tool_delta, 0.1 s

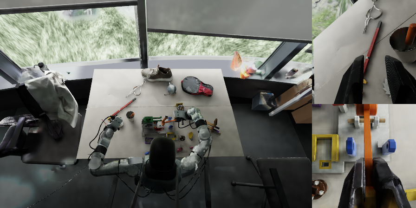R 165 1053 414, -60 80 -3, -6 0 100, 9. L -229 999 413, 21 44 87, 77 48 -43, 24. Camera 1154, 2 89 46, 100 -2 0

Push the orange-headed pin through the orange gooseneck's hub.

R502500502500500500491 L499500500500500500501
